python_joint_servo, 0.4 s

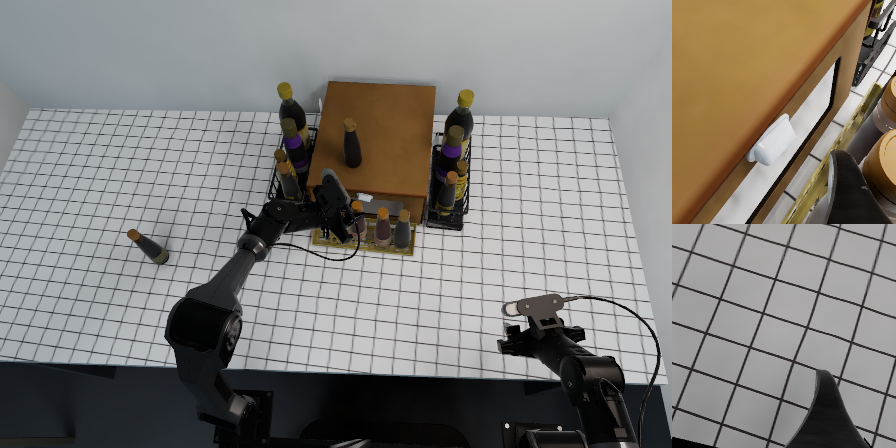R joints 7 48 -36 10 50 -12, 205 -251 178, 50 15 -85, 26 -96 -1, 50. L joints -15 105 -73 -67 39 92, 436 86 171, 45 -67 -60, -84 -55 -2, 26. Camera -6 2 1029, 42 13 -90, 11 -99 -10
right.servo_j([0.121, 0.833, -0.621, 0.167, 0.881, -0.214])
right.gripper.move(0.050)
left.servo_j([-0.256, 1.841, -1.268, -1.177, 0.685, 1.613])
left.gripper.move(0.026)

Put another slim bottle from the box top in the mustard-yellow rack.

left.servo_j([-0.259, 1.848, -1.274, -1.210, 0.697, 1.632])
left.gripper.move(0.000)
